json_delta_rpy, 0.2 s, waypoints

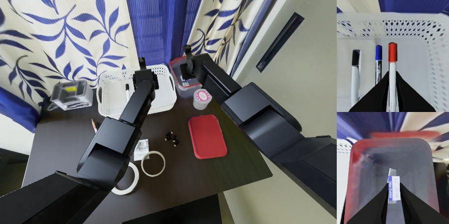R 720 -66 61, 49 16 -86, 31 -95 0, 24. L 652 128 47, 49 10 -87, 20 -98 0, 15. Base. Camera 220 24 553, 50 0 -86, 0 -100 0

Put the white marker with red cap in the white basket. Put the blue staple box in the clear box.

{"right": {"position": {"x": -4.2, "y": 0.2, "z": -8.3}, "rotation": {"roll": -0.6, "pitch": 1.8, "yaw": -0.1}, "grip": 0.12}, "left": {"position": {"x": 0.2, "y": 0.5, "z": -8.1}, "rotation": {"roll": 0.2, "pitch": 0.1, "yaw": 0.0}, "grip": 0.08}}
